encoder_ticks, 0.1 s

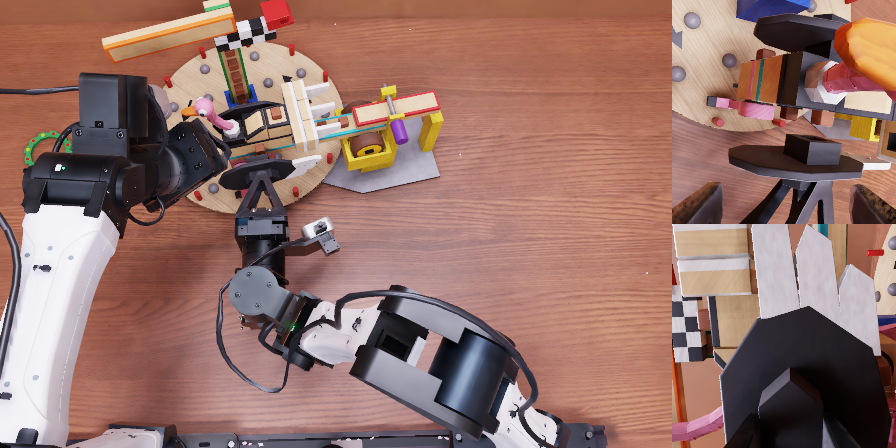R joints 63 125 59 65 61 91, 357 107 162, 100 2 0, 0 2 -100, 23. L joints -5 85 76 -50 18 -35, 363 171 229, 46 -34 -82, 31 -80 51, 53. Camera 48 24 895, 32 -2 -95, -3 -100 1
2760,3466,2723,2791,2736,3085,23,1994,3016,2915,1474,2247,1645,53

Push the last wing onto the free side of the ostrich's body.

2747,3465,2721,2787,2710,3084,0,1994,3016,2915,1474,2247,1645,54
